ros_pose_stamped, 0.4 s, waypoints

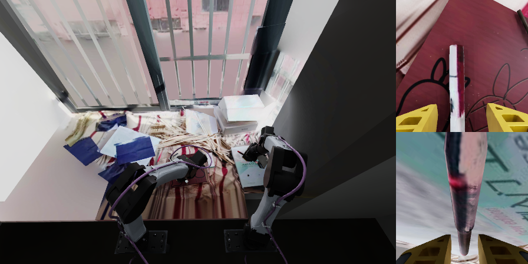R 398 -290 38, 28 30 -91, -78 62 -4, 19. L 300 73 39, 39 29 -87, 62 -78 1, 39. Camera -54 -26 821, 63 1 -78, -1 -100 -2
right_pose: {position: {x: 0.3977, y: -0.2896, z: 0.0383}, orientation: {x: -0.427, y: 0.880, z: 0.074, w: 0.196}}
right_gripper: {position: 0.0185}
left_pose: {position: {x: 0.2996, y: 0.0730, z: 0.0387}, orientation: {x: -0.913, y: -0.322, z: -0.239, w: 0.077}}
left_gripper: {position: 0.0386}

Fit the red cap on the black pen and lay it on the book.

right_pose: {position: {x: 0.3964, y: -0.2903, z: 0.0479}, orientation: {x: -0.427, y: 0.879, z: 0.074, w: 0.196}}
right_gripper: {position: 0.0346}
left_pose: {position: {x: 0.3009, y: 0.0780, z: 0.0443}, orientation: {x: -0.908, y: -0.324, z: -0.251, w: 0.087}}
left_gripper: {position: 0.0378}
